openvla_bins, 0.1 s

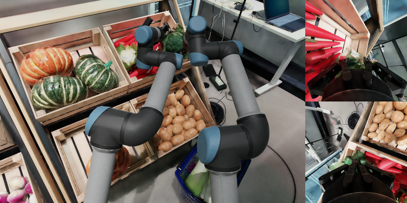R 190 -286 1047, 3 10 99, -67 74 -5, 1. L 66 -388 1070, 38 -33 87, 57 -66 -50, 49. Camera 1459, 0 -69 -73

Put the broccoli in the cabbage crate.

128 129 126 129 129 128 0 127 129 126 127 128 127 147
